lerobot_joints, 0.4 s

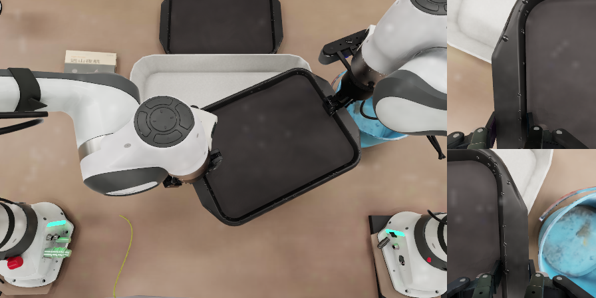R joints 45 -18 -9 -153 -2 134 13, 313 -280 194, -1 1 -100, 46 -89 -1, 37. L joints -61 -5 -13 -141 -2 137 -99, 130 70 194, 1 -3 -100, 46 -88 3, 38. Camera 1 3 860, 28 1 -96, 2 -100 0
{"right_j1.pos": 45.4, "right_j2.pos": -18.3, "right_j3.pos": -8.6, "right_j4.pos": -152.6, "right_j5.pos": -2.0, "right_j6.pos": 134.5, "right_j7.pos": 13.1, "right_grip.pos": 43, "left_j1.pos": -61.0, "left_j2.pos": -5.4, "left_j3.pos": -13.3, "left_j4.pos": -141.0, "left_j5.pos": -2.2, "left_j6.pos": 137.1, "left_j7.pos": -99.3, "left_grip.pos": 43}

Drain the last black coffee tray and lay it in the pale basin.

{"right_j1.pos": 43.7, "right_j2.pos": -6.9, "right_j3.pos": -14.2, "right_j4.pos": -141.1, "right_j5.pos": -1.4, "right_j6.pos": 134.4, "right_j7.pos": -2.2, "right_grip.pos": 0, "left_j1.pos": -59.2, "left_j2.pos": 4.0, "left_j3.pos": -11.7, "left_j4.pos": -130.1, "left_j5.pos": 0.5, "left_j6.pos": 133.3, "left_j7.pos": -104.7, "left_grip.pos": 0}
